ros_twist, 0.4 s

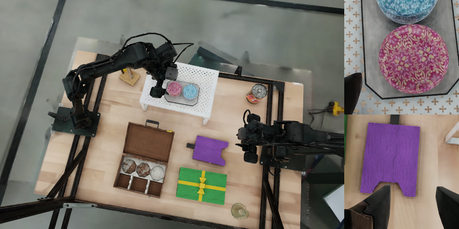R -1 -244 218, 0 46 -89, 100 0 0, 34. L 187 71 224, -5 -44 -90, -99 12 0, 79. Camera -198 -5 1147, 27 4 -96, 16 -99 0

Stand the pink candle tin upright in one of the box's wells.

right_twist: {linear: {x: 0.000, y: 0.000, z: 0.000}, angular: {x: 0.00, y: 0.00, z: 0.00}}
right_gripper: {position: 0.034}
left_twist: {linear: {x: 0.001, y: -0.020, z: -0.028}, angular: {x: 0.00, y: 0.00, z: 0.00}}
left_gripper: {position: 0.080}
